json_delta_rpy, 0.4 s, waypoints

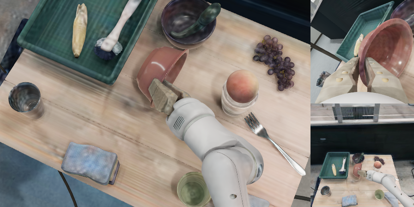R 542 24 151, 48 80 -36, 47 -58 -66, 6. Camera 208 -121 1101, 29 13 -95, 41 -91 0

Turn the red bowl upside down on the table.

{"arm": {"position": {"x": 6.6, "y": -5.7, "z": 0.8}, "rotation": {"roll": 16.0, "pitch": 10.4, "yaw": 2.3}, "grip": 0.00}}
